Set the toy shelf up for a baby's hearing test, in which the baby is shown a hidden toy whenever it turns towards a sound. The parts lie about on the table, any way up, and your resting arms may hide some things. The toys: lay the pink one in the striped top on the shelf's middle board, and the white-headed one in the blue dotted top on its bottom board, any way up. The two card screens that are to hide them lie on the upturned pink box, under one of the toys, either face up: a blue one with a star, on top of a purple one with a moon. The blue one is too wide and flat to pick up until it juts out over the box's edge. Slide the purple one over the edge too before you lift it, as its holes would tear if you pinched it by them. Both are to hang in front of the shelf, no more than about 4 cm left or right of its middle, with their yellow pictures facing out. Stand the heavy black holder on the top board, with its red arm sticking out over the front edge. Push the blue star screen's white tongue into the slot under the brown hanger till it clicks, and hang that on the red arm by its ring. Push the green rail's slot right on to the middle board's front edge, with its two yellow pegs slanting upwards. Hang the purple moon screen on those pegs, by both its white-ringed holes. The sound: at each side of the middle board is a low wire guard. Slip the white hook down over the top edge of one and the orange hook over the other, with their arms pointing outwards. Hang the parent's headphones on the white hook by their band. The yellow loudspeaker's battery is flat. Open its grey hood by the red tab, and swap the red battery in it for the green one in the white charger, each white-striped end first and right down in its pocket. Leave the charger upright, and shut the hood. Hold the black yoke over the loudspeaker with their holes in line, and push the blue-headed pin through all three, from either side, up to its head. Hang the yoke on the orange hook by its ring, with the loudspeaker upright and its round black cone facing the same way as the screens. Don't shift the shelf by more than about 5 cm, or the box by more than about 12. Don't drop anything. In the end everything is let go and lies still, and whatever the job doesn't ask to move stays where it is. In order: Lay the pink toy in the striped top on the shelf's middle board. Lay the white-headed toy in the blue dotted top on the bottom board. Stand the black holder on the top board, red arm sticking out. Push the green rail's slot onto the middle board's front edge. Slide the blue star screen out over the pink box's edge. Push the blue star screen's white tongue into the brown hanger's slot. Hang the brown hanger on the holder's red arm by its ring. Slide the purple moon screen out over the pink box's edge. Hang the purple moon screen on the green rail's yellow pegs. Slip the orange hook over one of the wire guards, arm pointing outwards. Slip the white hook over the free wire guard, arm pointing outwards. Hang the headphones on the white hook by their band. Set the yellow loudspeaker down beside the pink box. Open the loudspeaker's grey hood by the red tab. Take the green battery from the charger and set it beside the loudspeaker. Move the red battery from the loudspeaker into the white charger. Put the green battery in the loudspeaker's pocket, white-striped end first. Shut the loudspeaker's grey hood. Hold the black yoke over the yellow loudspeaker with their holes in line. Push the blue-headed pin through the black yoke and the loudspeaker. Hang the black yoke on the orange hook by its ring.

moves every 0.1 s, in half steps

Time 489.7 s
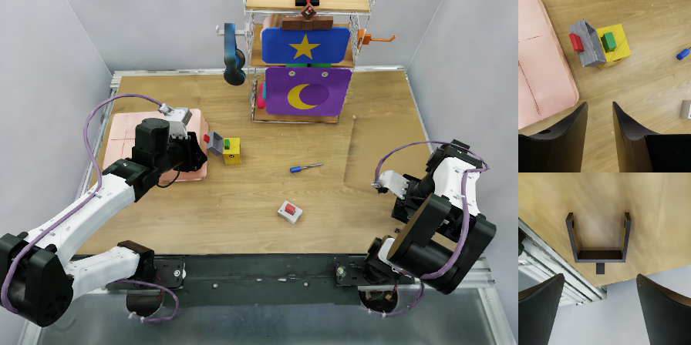C561 R605705322501600498543501590081 L458685366537555575593474473027

L487482529524450459500
L486480531524450459500
L490486532522450461500
L490494534522450463500
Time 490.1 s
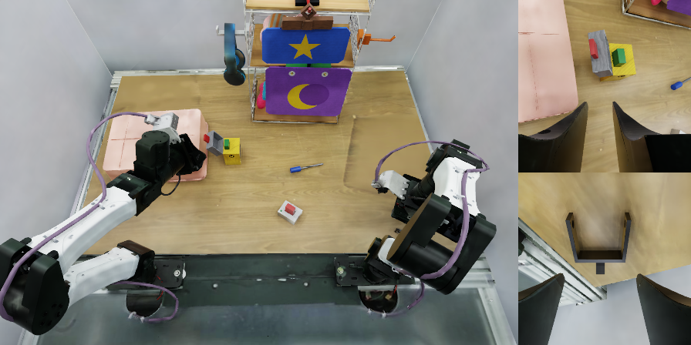C561 R605705322501600498543501590081 L456687368526546585592461492027

L490492542520460469500
L490494548517470477500
L490488548517480485500
L492484542517488489500
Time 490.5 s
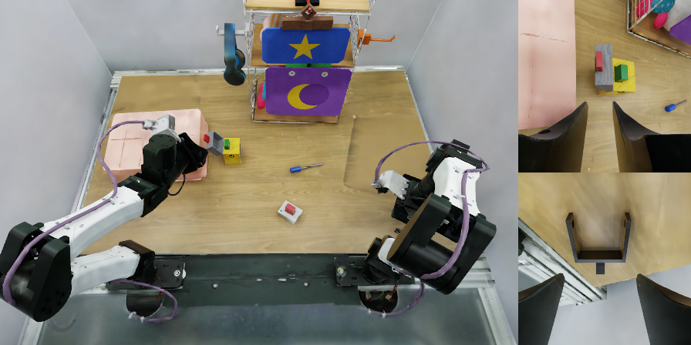C561 R605705322501600498543501590081 L457689372519541589589454502027

L490484536516490491500
L490484534514492493500
L493488530512492493500
L493488530512494495500
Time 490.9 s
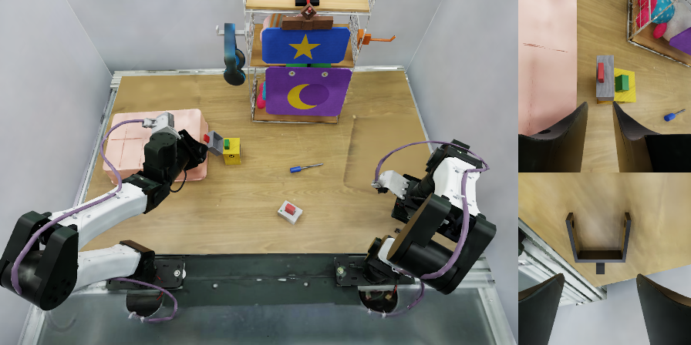C561 R605705322501600498543501590081 L456689376518539590588452504027

L493486526512494495500
L493482522512496495500
L495478516512496495500
L495478514512496497500
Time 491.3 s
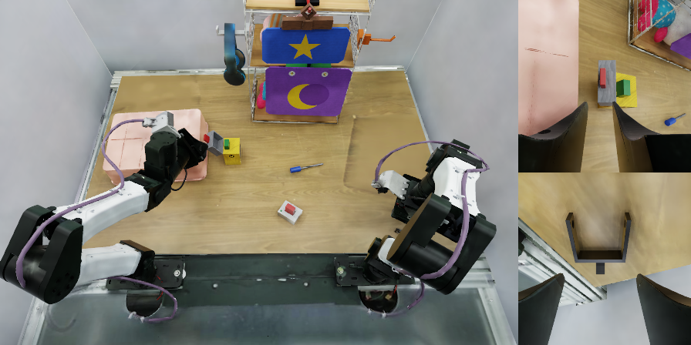C561 R605705322501600498543501590081 L456690377517538591587451504027

L495480512510498496500
L496482510510498496500
L494486508508498498500
L496492506
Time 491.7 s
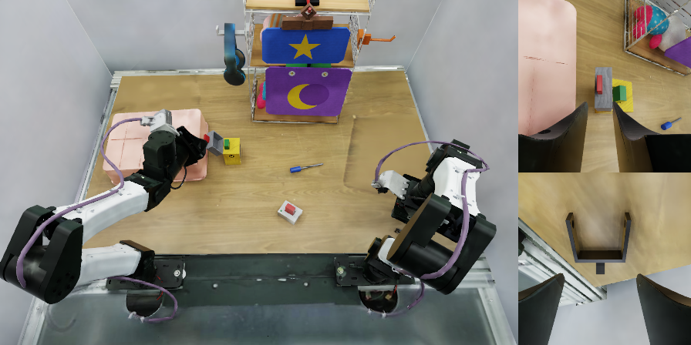C561 R605705322501600498543501590081 L456687379517534592586449503027

hold
L498502498
L498506496
L498508496
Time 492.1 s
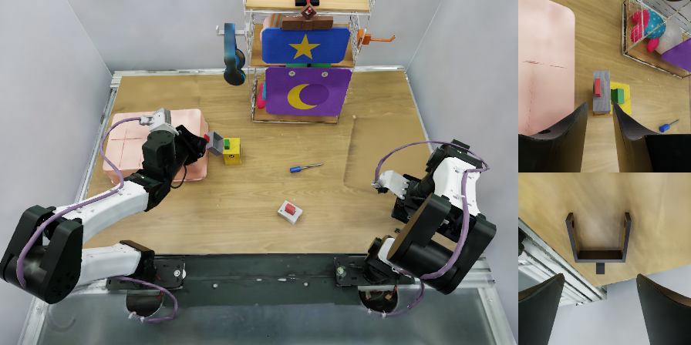C561 R605705322501600498543501590081 L456686379517533593586449502027

L498508496
L498506496
L498504498
hold
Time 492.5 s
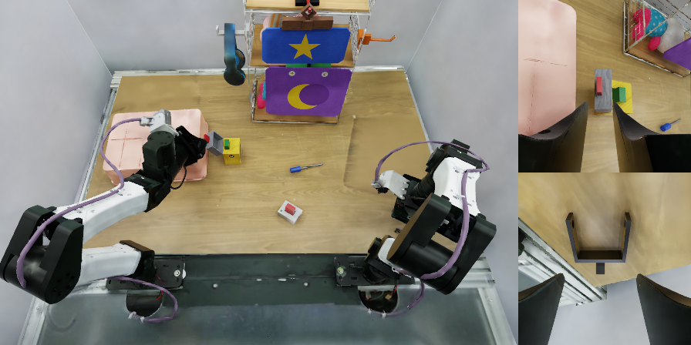C561 R605705322501600498543501590081 L455687379517533593586449503027

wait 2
L500504506
L503508512
L505512518
L507510524
L509500528
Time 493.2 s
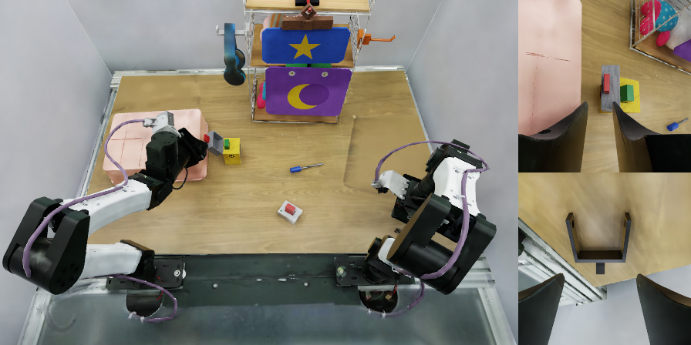C561 R605705322501600498543501590081 L455691379516537591587451505027

L510490535508500496500
L513480531510500494500
L514476533510502494500
L512476533510502494500
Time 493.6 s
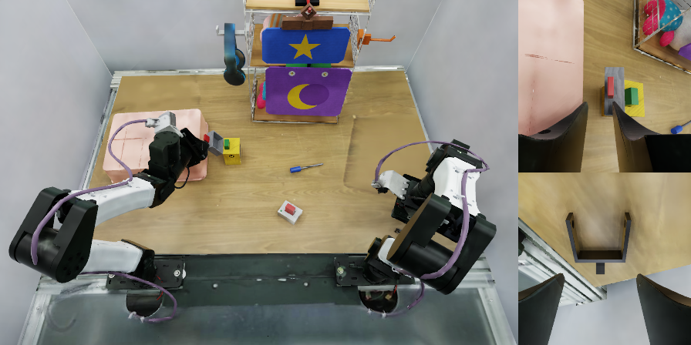C561 R605705322501600498543501590081 L456694381516537591587451505027

L512476533508502494500
L512478533508502496500
L514480533508502496500
L515482531508502496500
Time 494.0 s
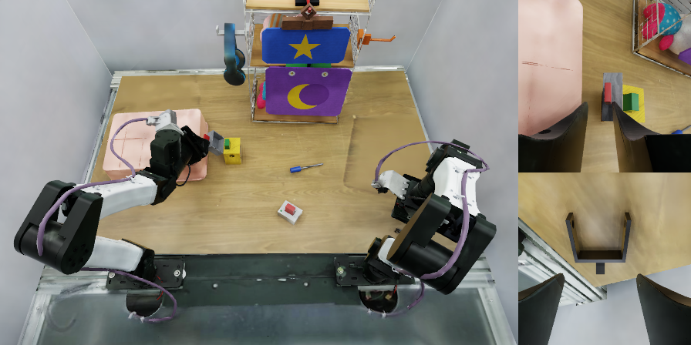C561 R605705322501600498543501590081 L456694384515536592587450505027

L515480527506502496500
L513480521506502496500
L511480517
L511482517
L511480517
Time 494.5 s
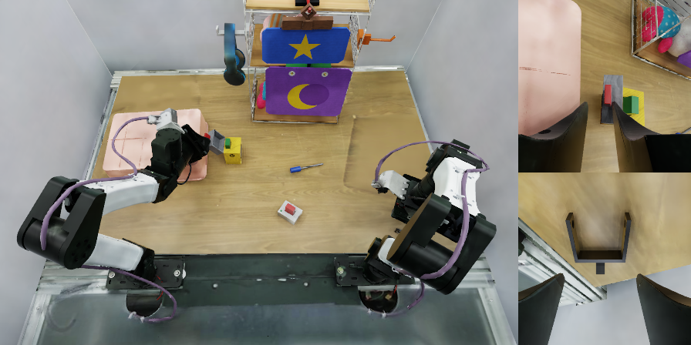C561 R605705322501600498543501590081 L456694385515535592586450505027

L511482515
L508482510
L506486506
L504492502
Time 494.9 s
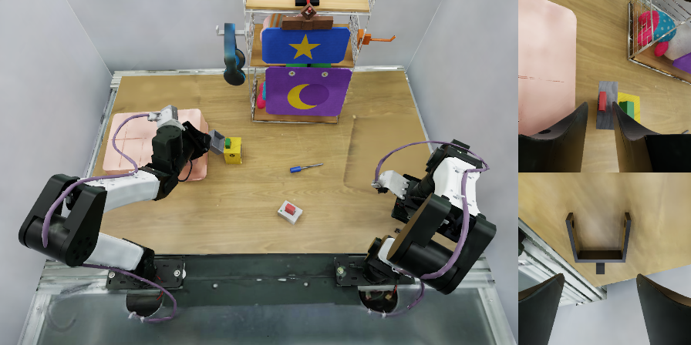C561 R605705322501600498543501590081 L457692387516534593586449504027

L502494502
L502496500
hold
hold
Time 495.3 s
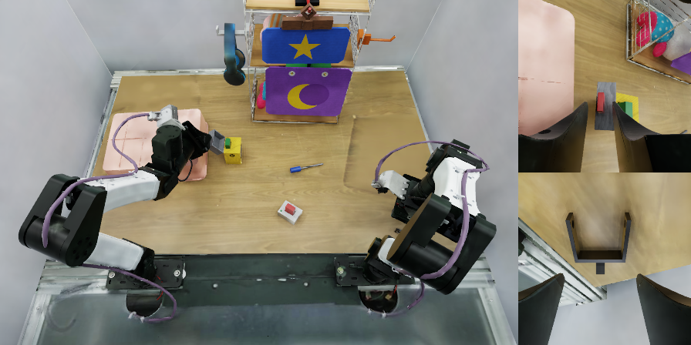C561 R605705322501600498543501590081 L457692387516533593586449503027

L500500500500500500474
L500500500500500500474
L500500500500500500483
L498504498498498502494
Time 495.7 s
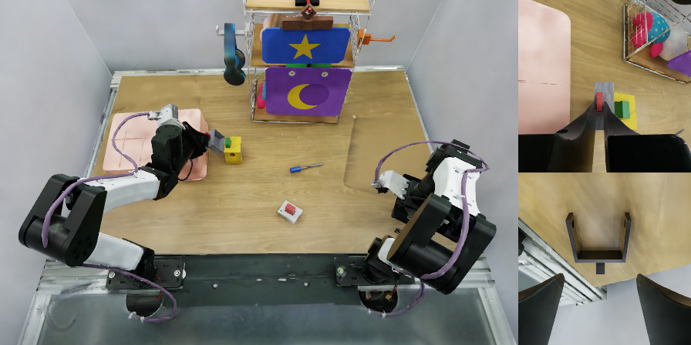C561 R605705322501600498543501590081 L458691387518532593586448502007

L496506498498498502494
L496506498498498502495
L496506498
L496506498
L496506498
L496506498
L496506498
L496506498
L496506498
L496506498
L496506498
L496506498
L496504498
L496504498
L498506498
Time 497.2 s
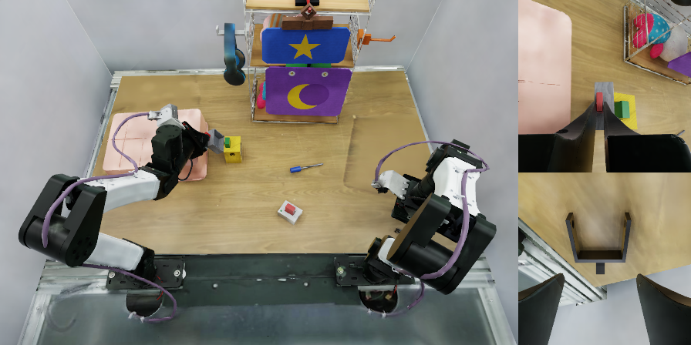C561 R605705322501600498543501590081 L458691387517532593586448502007

L498506498
L508498496497500518495
L516492497496500534495
L522488497496500550495
